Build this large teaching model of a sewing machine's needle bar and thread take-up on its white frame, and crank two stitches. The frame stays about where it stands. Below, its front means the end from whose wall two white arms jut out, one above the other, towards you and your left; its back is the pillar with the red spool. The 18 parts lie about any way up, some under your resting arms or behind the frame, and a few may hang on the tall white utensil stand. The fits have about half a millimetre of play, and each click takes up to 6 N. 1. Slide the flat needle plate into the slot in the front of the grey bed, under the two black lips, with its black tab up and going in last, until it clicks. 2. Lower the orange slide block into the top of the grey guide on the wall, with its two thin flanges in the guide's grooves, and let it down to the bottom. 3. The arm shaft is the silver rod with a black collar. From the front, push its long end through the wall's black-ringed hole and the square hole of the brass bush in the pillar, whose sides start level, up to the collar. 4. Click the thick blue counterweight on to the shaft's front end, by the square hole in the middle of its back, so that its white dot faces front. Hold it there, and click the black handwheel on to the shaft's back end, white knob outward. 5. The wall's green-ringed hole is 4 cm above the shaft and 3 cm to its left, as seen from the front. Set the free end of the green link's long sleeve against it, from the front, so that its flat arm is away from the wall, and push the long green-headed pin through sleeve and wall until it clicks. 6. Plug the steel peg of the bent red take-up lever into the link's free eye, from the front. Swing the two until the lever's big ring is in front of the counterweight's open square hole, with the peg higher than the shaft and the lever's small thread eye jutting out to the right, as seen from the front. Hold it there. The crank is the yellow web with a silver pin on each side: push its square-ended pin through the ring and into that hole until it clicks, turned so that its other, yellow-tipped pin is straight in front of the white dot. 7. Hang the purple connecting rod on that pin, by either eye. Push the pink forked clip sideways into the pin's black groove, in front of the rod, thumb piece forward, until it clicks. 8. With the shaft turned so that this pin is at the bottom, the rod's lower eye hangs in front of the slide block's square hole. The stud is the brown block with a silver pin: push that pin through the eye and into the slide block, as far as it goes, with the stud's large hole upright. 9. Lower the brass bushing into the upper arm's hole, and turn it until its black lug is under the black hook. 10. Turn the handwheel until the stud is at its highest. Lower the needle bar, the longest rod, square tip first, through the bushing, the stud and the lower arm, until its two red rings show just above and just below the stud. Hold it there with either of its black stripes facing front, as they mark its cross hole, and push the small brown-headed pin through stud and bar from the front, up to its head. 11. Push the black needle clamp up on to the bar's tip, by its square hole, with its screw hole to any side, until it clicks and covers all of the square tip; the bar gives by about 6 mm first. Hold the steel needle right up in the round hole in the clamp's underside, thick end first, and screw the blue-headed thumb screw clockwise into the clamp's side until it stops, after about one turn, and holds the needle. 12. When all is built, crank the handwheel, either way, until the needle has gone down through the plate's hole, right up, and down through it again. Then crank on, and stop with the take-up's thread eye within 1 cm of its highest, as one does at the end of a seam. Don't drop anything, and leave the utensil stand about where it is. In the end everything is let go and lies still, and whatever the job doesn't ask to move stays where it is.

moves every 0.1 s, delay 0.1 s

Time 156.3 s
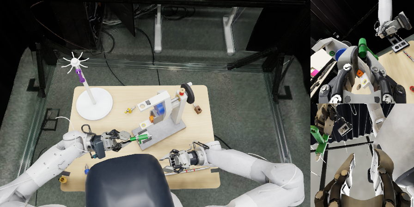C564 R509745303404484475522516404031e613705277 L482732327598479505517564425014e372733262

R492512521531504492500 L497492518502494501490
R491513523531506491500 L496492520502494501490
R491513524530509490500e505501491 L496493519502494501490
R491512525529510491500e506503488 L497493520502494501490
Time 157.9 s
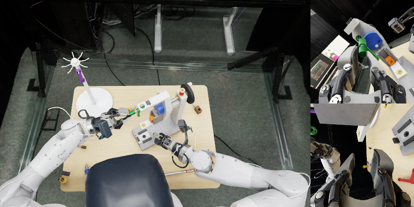C564 R504764341427529562536593499031e615709273 L480726351595482527532570436014e377736268

R511504507524510488500 L504498510501498501490
R513503505524510488500 L505499509
R517500502525509487500e496516502 L506499508501498500490
R519498501525508486500e498516497 L506500508
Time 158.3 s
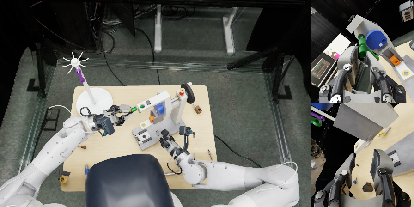C564 R510762344443511581557577530031e613713277 L482725355594483530533571438014e379737270

R525494499525508485500 L506500506
R527491496525506485500 L505500505
R531489492525505484500 L505500504
R535487491525504483500 L505501503
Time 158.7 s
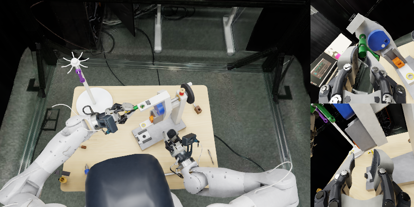C564 R518757343450492586573551546031e614715274 L484725357594482530534571438014e381738272

R537483488524503483500 L505500503
R539480487523502484500 L505500504
R536483489520501486500e513491453 L505500504
R532486491517500487500 L506501504
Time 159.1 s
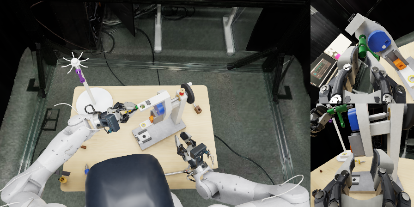C564 R531750337447475581581514557031e618712261 L486725358594482530534571438014e382739273

R520494496509501492500 L504500503
R509499501502501498500
R502499501
hold
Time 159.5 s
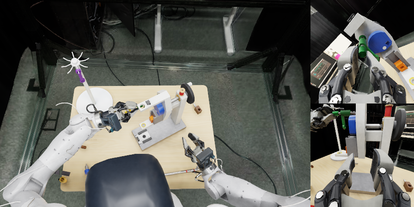C564 R537747335445471578582500558031e620711252 L487725358594482530534571438014e383739274

hold
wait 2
L501501501500500501490
L503501502499499502490
L505500503
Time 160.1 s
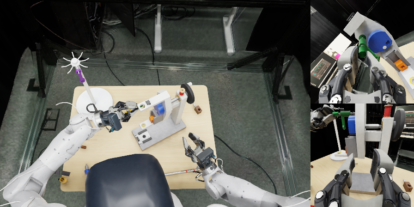C564 R538747335445471578582500558031e620711252 L488726359594484532533571438014e384739275

L507498502
L506499502
L505500503
L505500503
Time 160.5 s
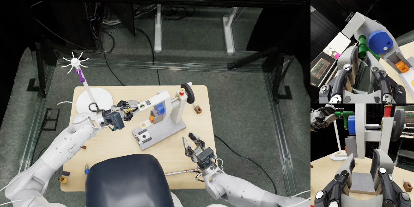C564 R538747335445471578582500558031e620711252 L490726360594484531533571438014e385739276

L503500502
L503500502
L504501503
L504500502
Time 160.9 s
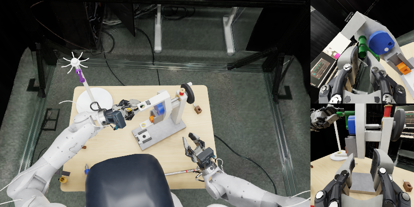C564 R538747335445471578582500558031e620711252 L491725361594484531533571438014e386740277

hold
hold
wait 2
L504501502
L507501504
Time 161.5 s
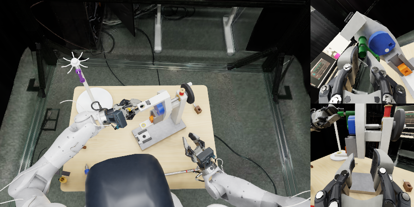C564 R538747335445471578582500558031e620711252 L493725362594484531533571438014e387740278

L508501504
L505500502
L504500502
L505501502
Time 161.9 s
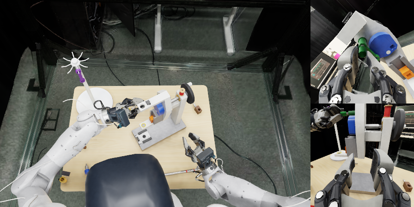C564 R538747335445471578582500558031e620711252 L495725363594484531533571438014e389740280

L505501503
L505501503
L505501503
L503500501
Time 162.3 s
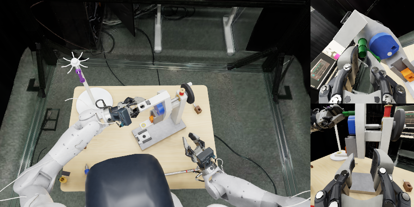C564 R538747335445471578582500558031e620711252 L496726364594484531533571438014e390740281

L502500501
L502500501
L502500500
L502500500
L502500500
L502500500
L502500500
L502500500
L502500500
L502500500
L502500500
L502500500
L501500500
L500500500
L500500500500500500514
L500500500500500500512
L500500500500500500510
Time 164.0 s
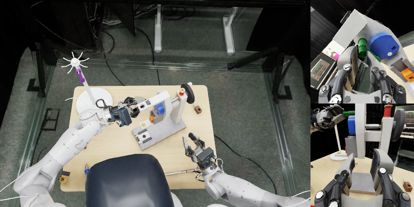C564 R538747335445471578582500558031e620711252 L497726364594484531533571438019e390740281

hold
hold
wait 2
L494501498
L488502496
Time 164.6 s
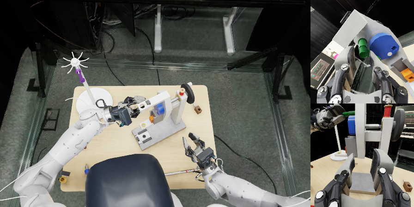C564 R538747335445471578582500558031e620711252 L496726364594484531532572438024e390740280

L486503496
L492501498
L494501498
L493500497
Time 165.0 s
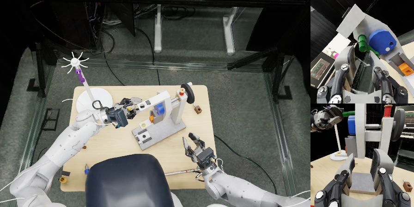C564 R538747335445471578582500558031e620711252 L493727363594485531532572438024e387740279

L492501498
L493500498
L493500498
L493500498
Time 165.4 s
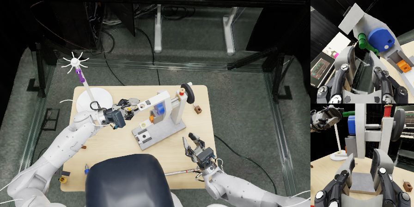C564 R538747335445471578582500558031e620711252 L490727362594485531532572438024e386739277

L494501498
L496500499
hold
hold
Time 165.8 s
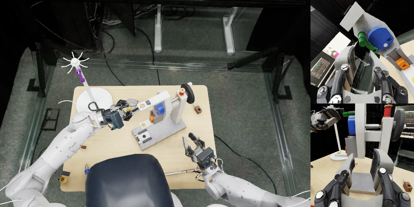C564 R538747335445471578582500558031e620711252 L489727361594485531532572438024e385739276

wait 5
L501506497501500504500
L501512493502501508500
L503524486504503518500
L503532481506504527500
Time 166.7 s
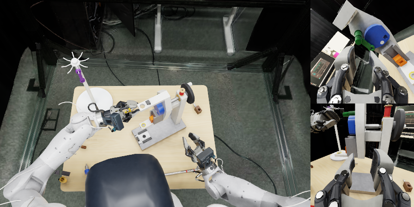C564 R538747335445471578582500558031e620711252 L489733359595496530522577440024e382736276

L502531478506505530507
L502529477506505530507
L502528476506506530507
L503528476505508530500
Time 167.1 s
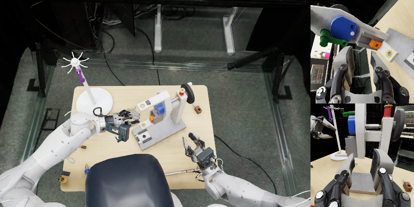C564 R538747335445471578582500558031e620711252 L489745351592530525487583446031e378730277

L503527476505509529506
L503527476505510529505
L503528474505512528500
L504527474505514527500e511478529
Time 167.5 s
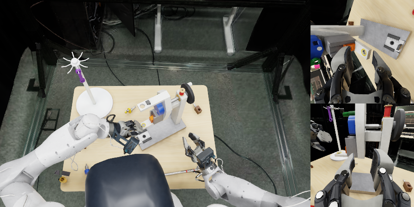C564 R538747335445471578582500558031e620711252 L489757341574565518447572455037e379724284

L504530472505516526500e512462536
L503532472506518526500
L502536472508520525500
L504538472510523522500
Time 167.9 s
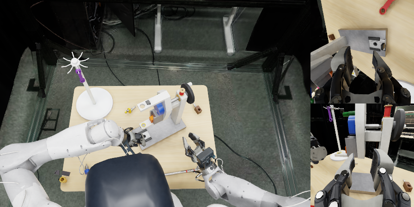C564 R538747335445471578582500558031e620711252 L491770330550586510417551476037e385712297

L506543475512524518500
L508545477513524515500e537482525
L509543484511519511500e536486521
L507540494510514509500
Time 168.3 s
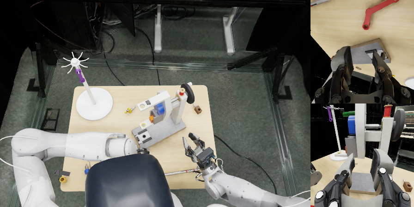C564 R538747335445471578582500558031e620711252 L495788319532594514406530516037e399704308

L506535501507508506500
L506531502504505504500e526500509
L503518503501502502500e517495506
L498506504
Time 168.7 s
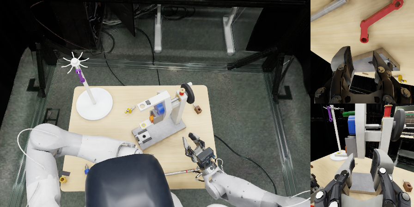C564 R538747335445471578582500558031e620711252 L498799319528594517406524525037e408704311

L498500503
hold
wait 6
L501505502
L502509502
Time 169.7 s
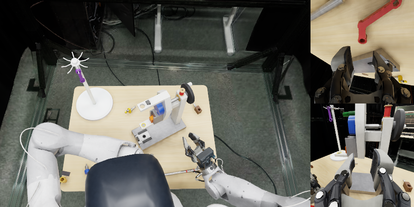C564 R538747335445471578582500558031e620711252 L497800320528594517406523525037e410703312

L505515503500499500500
L506517503e516501504
L504513502e516495505
L501510503
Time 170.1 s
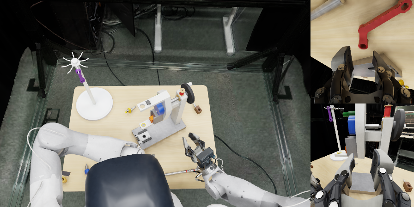C564 R538747335445471578582500558031e620711252 L499805321528594517406524524037e413704313

L502510503
L503510502
L502507500e510496502
L502505500e510493503
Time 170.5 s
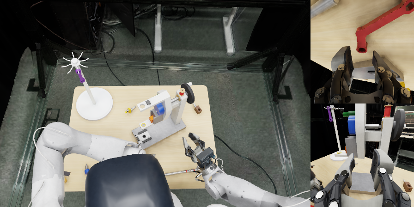C564 R538747335445471578582500558031e620711252 L500808322528594518406523524037e417704313

L501505502
L501506503
L502506501
L502506500
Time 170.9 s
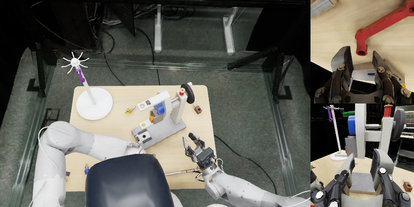C564 R538747335445471578582500558031e620711252 L500810323528594518406523524037e419703314

L502504499e508496502
L501503499e507495502
hold
L500500501501499500463
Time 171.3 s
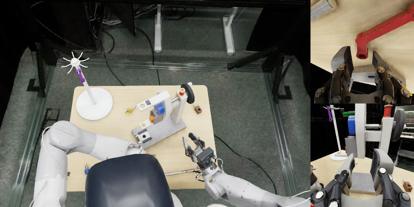C564 R538747335445471578582500558031e620711252 L501811322528594517406523524037e421702314

L501500501501499500463
L501500499500500500475
L502500498499500500479
L502500498499500500479
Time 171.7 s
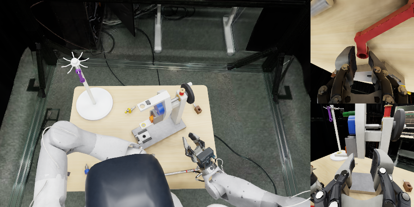C564 R538747335445471578582500558031e620711252 L500811323527594519405522523022e421703314

L502500499500500499479
hold
hold
hold
